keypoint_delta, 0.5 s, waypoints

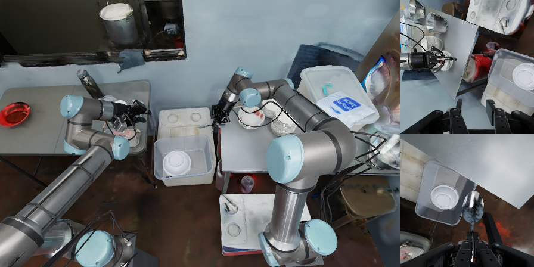R 58 896 672, -39 89 -23, 50 -1 -87, 4. L -249 734 599, 59 69 42, -64 72 -28, 42. Camera 1069, -1 82 57, 100 2 0

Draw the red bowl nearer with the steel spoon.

R389489545448452461445452470 L557552539530480499508480501
